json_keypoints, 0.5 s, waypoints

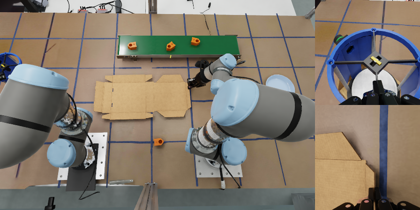R 401 -248 25, -1 37 -93, 2 -93 -37, 5. L 379 723 248, 67 13 -73, 15 -99 -3, 3. Camera -30 -29 987, 31 -1 -95, -1 -100 1
{"right": {"points": [401.7, -292.5, 136.2, 400.5, -236.3, 29.5, 400.9, -260.0, 20.1]}, "left": {"points": [298.5, 707.5, 336.1, 380.3, 711.3, 247.6, 376.7, 734.4, 248.4]}}

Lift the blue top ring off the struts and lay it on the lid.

{"right": {"points": [413.8, -298.6, 135.8, 411.0, -244.9, 28.0, 411.9, -263.5, 20.6]}, "left": {"points": [289.2, 713.6, 330.4, 374.5, 716.6, 245.5, 371.4, 736.4, 245.4]}}
